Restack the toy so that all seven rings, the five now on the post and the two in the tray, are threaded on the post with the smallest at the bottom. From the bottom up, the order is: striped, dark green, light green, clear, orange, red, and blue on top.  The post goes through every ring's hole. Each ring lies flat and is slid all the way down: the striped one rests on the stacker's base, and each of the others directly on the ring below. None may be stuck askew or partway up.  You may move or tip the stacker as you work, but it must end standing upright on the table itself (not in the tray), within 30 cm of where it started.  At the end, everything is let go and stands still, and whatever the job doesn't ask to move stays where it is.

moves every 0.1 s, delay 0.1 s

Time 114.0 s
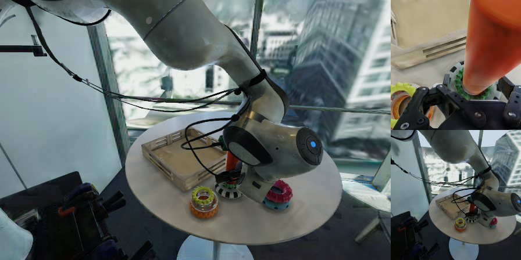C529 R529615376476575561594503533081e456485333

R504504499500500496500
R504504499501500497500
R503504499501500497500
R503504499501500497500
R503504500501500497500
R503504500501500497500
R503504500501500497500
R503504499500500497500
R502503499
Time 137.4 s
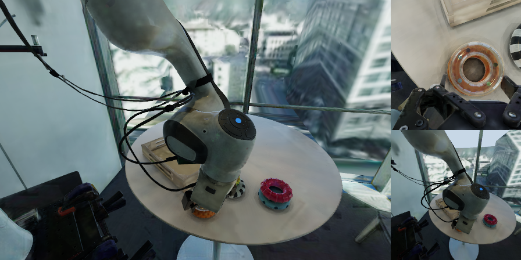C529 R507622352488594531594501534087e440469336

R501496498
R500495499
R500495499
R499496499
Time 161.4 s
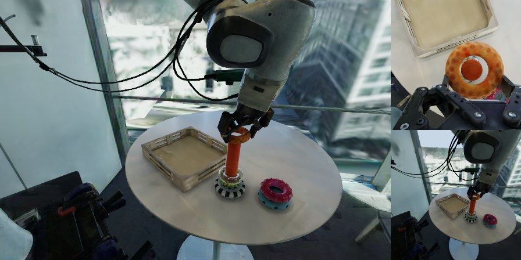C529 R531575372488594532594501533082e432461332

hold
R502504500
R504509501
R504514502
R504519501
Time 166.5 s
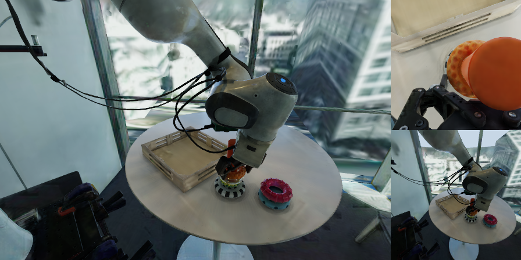C529 R532608371488594532594500533087e445475339

R533478448500510500500
R546480446500514501500
R557485450500517502500
R565496462501519503500
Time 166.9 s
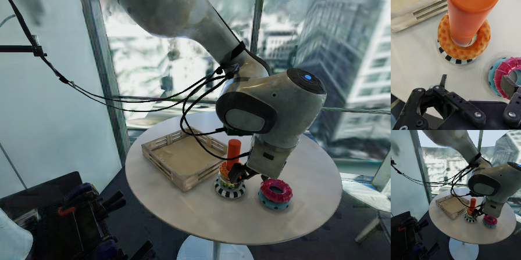C529 R543602353495594533598497521087e448476334

R571508471500519503500
R561524489500516504500
R549534503499514504500
R532530510499509504500
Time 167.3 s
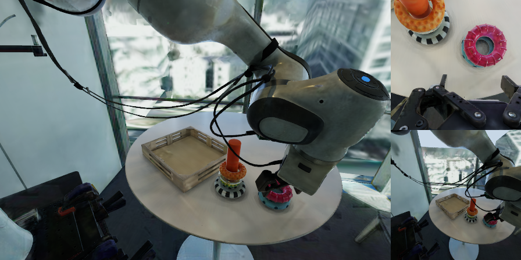C529 R560604345501594535600497504087e454482331

R520520511499505503500
R514509507500503503500
R511502505
R508499503
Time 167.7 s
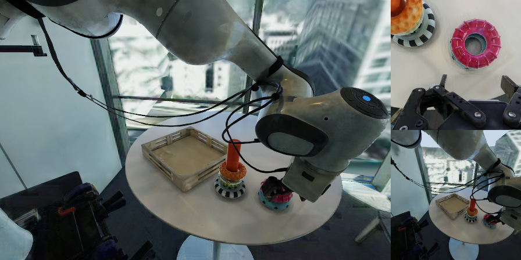C529 R563609347501594534600498500087e458489332

R506500502
R505501502
R504501501
R504501501
R504502501
R504502501
R504501501
R504501502
R504501502
R504502502
R504502502
R503512507
R503520511
R503522513
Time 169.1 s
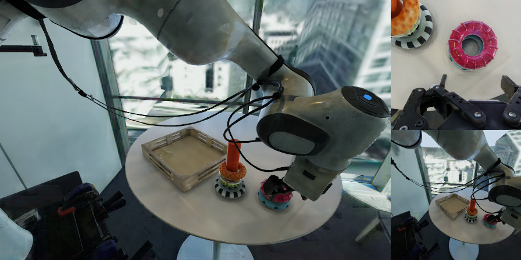C529 R563610348501594534600499500087e459490332

R505523514
R507521513
R509518512
R509516511
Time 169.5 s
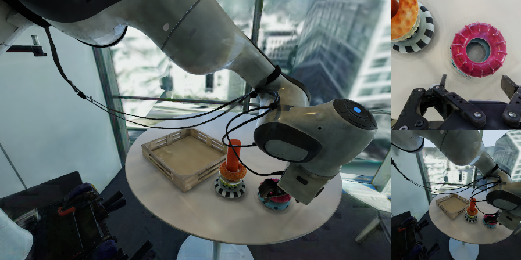C529 R562616351500594535600500500087e460493333

R509513510
R509510510
R508508511
R508506512
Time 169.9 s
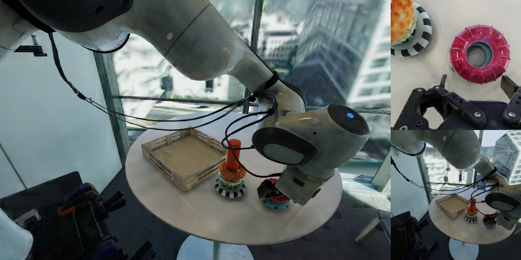C529 R563618353500594535600500500087e460495334

R508506512
R507505509
R507505506
R507505504
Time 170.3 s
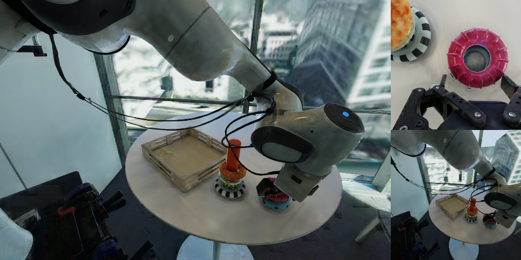C529 R563619355500594535600500500087e461496335

R507505503
R507505503
R507504503
R507504503
R506504503
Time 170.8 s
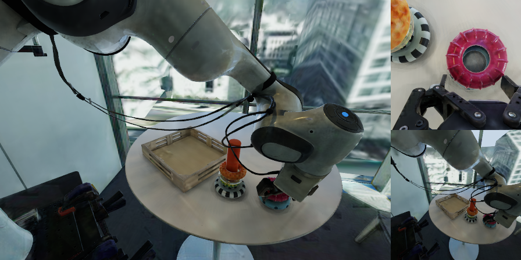C529 R563619356500594535600500500087e461496335

R505503502
R505503502
R504502501
R502502500
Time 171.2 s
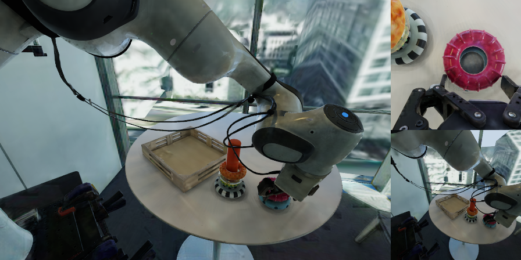C529 R565619356500594535600500499087e461497335

hold
hold
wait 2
R500500503
R499500506
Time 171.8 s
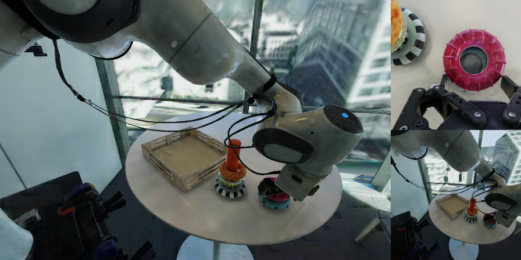C529 R565620357500594535600500499087e461498336

R499500508
R498500510
R498500511
R498500508
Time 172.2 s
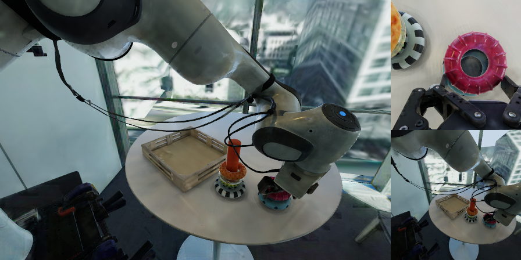C529 R565620359500594535600500499087e461498336

R499500504
hold
hold
R498500498
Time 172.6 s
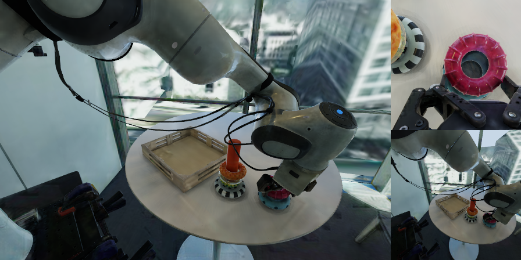C529 R565620360500594535600500499087e461499337

R498500498
R498500497
R498500496499499500474
R498500496499499500474
R498501496499499500474
R498501496
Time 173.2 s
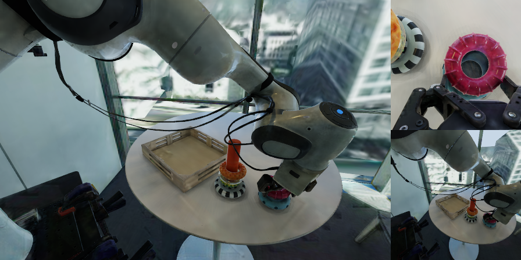C529 R565620360501594534600500498086e461499337

R498501496
R498501496
R498501496
R498501496
R498501497
R497501497
R497501498
R497501498
R497501498
R497501498
R497501498
R497501498
R497501498
R497501498
R497501498
R495489498
R493477497
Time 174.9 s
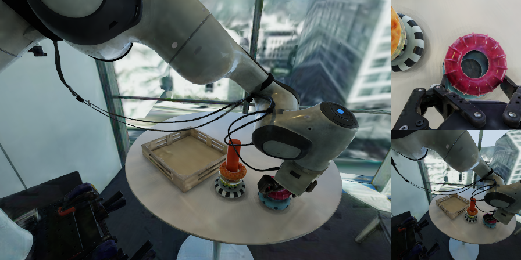C529 R565620359500594534600500500086e461498337

R491458499501498501490
R491440503502495501490
R488422509503492501490
R484412511503491500490
